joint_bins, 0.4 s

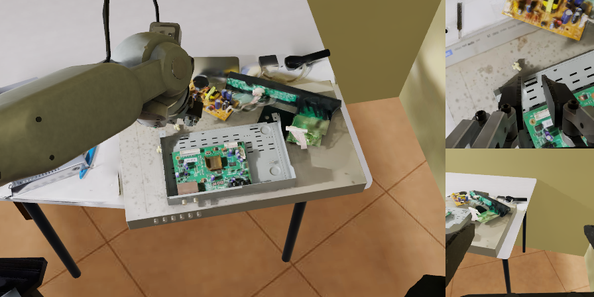R joints -100 63 72 133 40 -31 -26, 420 -332 227, 93 26 -27, 27 -96 0, 100. L joints -43 -67 95 -75 -144 36 -32, 663 91 96, 35 -9 -93, -26 -97 0, 19. Camera 106 86 887, 53 -6 -85, -12 -99 0

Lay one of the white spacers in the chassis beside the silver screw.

128 128 128 128 128 128 128 255 121 123 141 129 122 124 137 48
